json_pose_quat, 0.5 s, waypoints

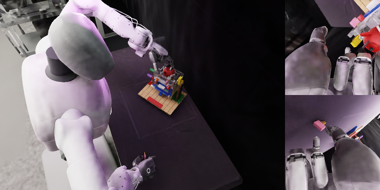R 243 -298 43, 18 51 -84, -86 50 11, 26, tips -50 -76 196, -47 -110 195, -27 -77 96, -7 -80 91, 11 -88 81. L 496 32 287, -12 -63 -77, 97 9 -22, 68, tips -57 57 196, -57 137 197, -27 77 97, -6 80 92, 12 87 83. Camera 120 -559 1063, 22 52 -83, 92 -40 -1
{"right": {"position": [0.243, -0.298, 0.043], "rotation": [0.211, -0.466, 0.839, 0.184], "gripper": 0.026, "thumb": [-0.050, -0.076, 0.196], "index": [-0.047, -0.110, 0.195], "middle": [-0.027, -0.077, 0.096], "ring": [-0.007, -0.080, 0.091], "little": [0.011, -0.088, 0.081]}, "left": {"position": [0.496, 0.032, 0.287], "rotation": [0.169, 0.605, 0.719, -0.296], "gripper": 0.068, "thumb": [-0.057, 0.057, 0.196], "index": [-0.057, 0.137, 0.197], "middle": [-0.027, 0.077, 0.097], "ring": [-0.006, 0.080, 0.092], "little": [0.012, 0.087, 0.083]}}

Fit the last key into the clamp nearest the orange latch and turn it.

{"right": {"position": [0.246, -0.288, 0.016], "rotation": [0.208, -0.468, 0.838, 0.188], "gripper": 0.016, "thumb": [-0.047, -0.081, 0.193], "index": [-0.045, -0.106, 0.194], "middle": [-0.027, -0.077, 0.097]}, "left": {"gripper": 0.070}}
